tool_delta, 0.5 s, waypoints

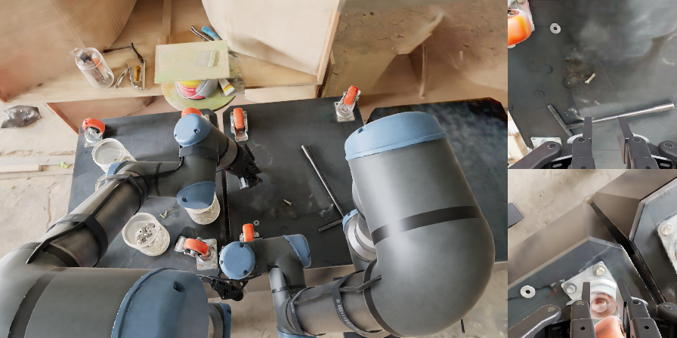R -49 1003 172, 0 99 16, -90 -7 43, 25. L -5 863 387, 45 89 4, -9 0 100, 24. Camera 1074, -2 90 43, 100 2 0

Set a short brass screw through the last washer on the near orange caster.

R502500479500500500499 L500500500
